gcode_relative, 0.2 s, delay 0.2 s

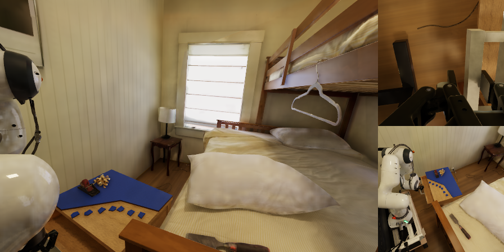R 206 354 -121, 4 1 -100, 100 -7 4, 33. Camera 15 -280 538, 90 37 -24, 39 -92 7

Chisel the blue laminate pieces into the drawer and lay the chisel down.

G91 G1 X0.8 Y-0.4 Z29.1 A-0.1 B0.0 C0.2 S42.6
